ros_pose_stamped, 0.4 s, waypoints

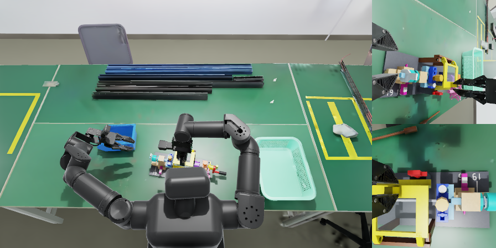R 354 18 174, -2 0 -100, 99 -16 -2, 18. L 444 324 195, -1 -87 -50, -100 1 0, 39. Camera -161 -12 1384, 54 1 -84, 1 -100 -1
right_pose: {position: {x: 0.3544, y: 0.0180, z: 0.1745}, orientation: {x: -0.761, y: -0.648, z: 0.009, w: 0.008}}
right_gripper: {position: 0.0181}
left_pose: {position: {x: 0.4443, y: 0.3240, z: 0.1952}, orientation: {x: 0.610, y: -0.613, z: 0.353, w: 0.358}}
left_gripper: {position: 0.0394}

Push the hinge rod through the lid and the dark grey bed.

right_pose: {position: {x: 0.3525, y: 0.0173, z: 0.1664}, orientation: {x: -0.762, y: -0.648, z: 0.009, w: 0.004}}
right_gripper: {position: 0.0000}
left_pose: {position: {x: 0.4443, y: 0.3239, z: 0.1949}, orientation: {x: 0.609, y: -0.614, z: 0.352, w: 0.358}}
left_gripper: {position: 0.0404}
